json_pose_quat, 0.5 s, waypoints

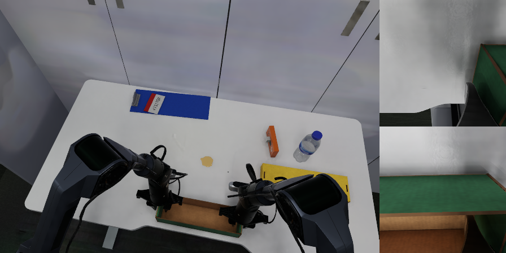R 239 -136 39, -11 -1 -99, 1 -100 0, 30. L 238 125 38, -21 0 -98, 3 -100 0, 29. Camera 17 -16 958, 51 10 -85, 19 -98 0
{"right": {"position": [0.239, -0.136, 0.039], "rotation": [0.003, 0.998, 0.005, -0.056], "gripper": 0.030}, "left": {"position": [0.238, 0.125, 0.038], "rotation": [0.000, 0.994, 0.016, -0.105], "gripper": 0.029}}

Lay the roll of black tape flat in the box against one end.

{"right": {"position": [0.250, -0.141, 0.087], "rotation": [-0.005, 0.999, 0.010, -0.031]}, "left": {"position": [0.244, 0.138, 0.086], "rotation": [0.002, 0.994, 0.023, -0.102], "gripper": 0.030}}
